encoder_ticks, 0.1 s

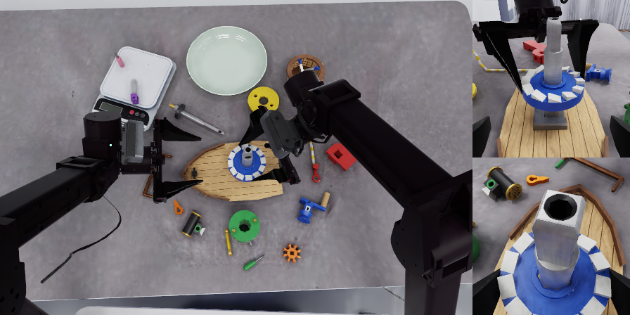R joints 23 130 103 -59 -48 -87, 365 -17 75, -26 71 -65, 94 35 0, 80. L joints -7 110 55 9 73 47, 359 93 103, 7 -98 -20, -100 -7 0, 88. Camera 148 13 748, 32 0 -95, 0 -100 0
2306,3527,3222,1374,1497,1062,80,1965,3296,2676,2147,2878,2579,88

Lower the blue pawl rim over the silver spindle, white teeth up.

2305,3552,3185,1439,1498,1061,38,1965,3296,2676,2147,2878,2579,88
